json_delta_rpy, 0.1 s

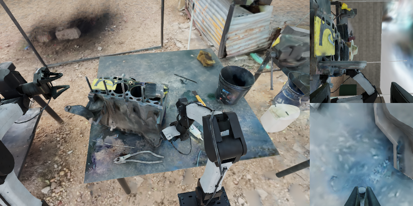R 284 -239 29, -7 31 -95, 93 37 6, 9. L 474 231 323, 26 -96 0, 1 0 100, 65. Camera -90 -86 799, 63 -9 -77, -14 -99 0

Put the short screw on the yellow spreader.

{"right": {"position": {"x": -0.2, "y": 0.3, "z": -0.2}, "grip": 0.00}}
